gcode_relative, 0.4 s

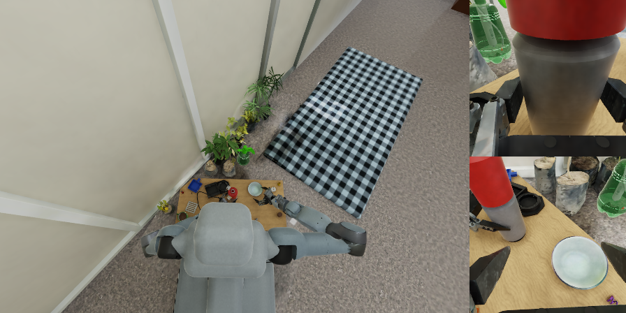R 340 -194 224, 47 67 -58, 82 -57 0, 100. L 339 -32 134, 66 -71 -24, -74 -68 0, 70. Camera -4 -20 1557, 42 -1 -91, 2 -100 2

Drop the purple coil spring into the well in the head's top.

T1 G91 G1 X0.0 Y0.0 Z0.0 A0.0 B0.0 C0.0 S100.5
T2 G91 G1 X-0.1 Y-0.8 Z0.6 A-0.4 B0.4 C-0.1 S101.0
